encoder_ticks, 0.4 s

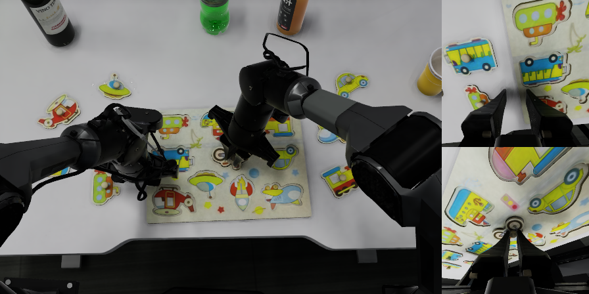R joints 39 125 -80 19 57 67, 271 -24 27, -23 19 -96, -66 -75 0, 12. L joints -36 105 -47 2 35 -29, 235 146 18, 0 0 -100, -13 -99 0, 35. Camera 5 1 853, 32 0 -95, 0 -100 0
2492,3466,1132,2268,2691,2807,12,1643,3241,1511,2072,2443,1722,35

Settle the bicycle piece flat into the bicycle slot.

2491,3477,1138,2270,2685,2802,0,1648,3261,1518,2069,2434,1726,34
